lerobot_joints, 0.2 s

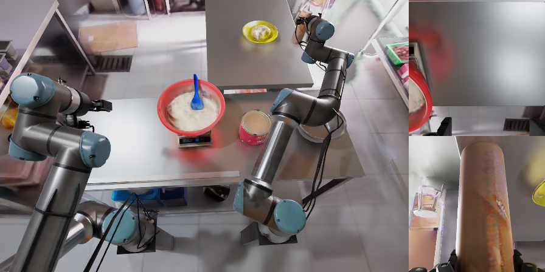R joints 60 -19 23 -158 -69 -10, 1039 -618 258, 91 -9 -41, 10 100 0, 59. L joints 72 -127 112 -102 -81 -15, 369 365 413, 46 1 -89, 0 100 2, 88. Camera -113 -4 1056, 48 -1 -88, -5 -100 -2
{"right_j1.pos": 60.5, "right_j2.pos": -18.6, "right_j3.pos": 22.6, "right_j4.pos": -157.9, "right_j5.pos": -68.7, "right_j6.pos": -10.3, "right_grip.pos": 67, "left_j1.pos": 71.8, "left_j2.pos": -126.7, "left_j3.pos": 112.4, "left_j4.pos": -101.9, "left_j5.pos": -80.9, "left_j6.pos": -15.4, "left_grip.pos": 100}

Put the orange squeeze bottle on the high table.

{"right_j1.pos": 61.1, "right_j2.pos": -17.1, "right_j3.pos": 20.6, "right_j4.pos": -158.7, "right_j5.pos": -69.7, "right_j6.pos": -8.7, "right_grip.pos": 20, "left_j1.pos": 71.8, "left_j2.pos": -126.7, "left_j3.pos": 112.4, "left_j4.pos": -101.9, "left_j5.pos": -80.9, "left_j6.pos": -15.4, "left_grip.pos": 100}
